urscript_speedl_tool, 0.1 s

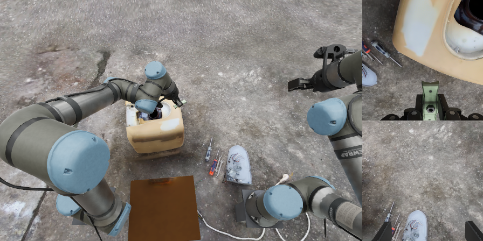R 457 551 469, 2 89 46, 100 -1 -2, 88. L -9 811 589, 26 95 18, -57 0 82, 22. Camera 1257, 1 86 51, 100 -1 0

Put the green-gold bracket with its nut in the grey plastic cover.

speedl(in_tool([0.000, 0.000, 0.000, 0.00, 0.00, 0.00]), a=5) # right
rq_move(0) # right
speedl(in_tool([-0.147, -0.091, -0.053, 0.23, 0.04, 0.69]), a=5) # left
rq_move(255) # left
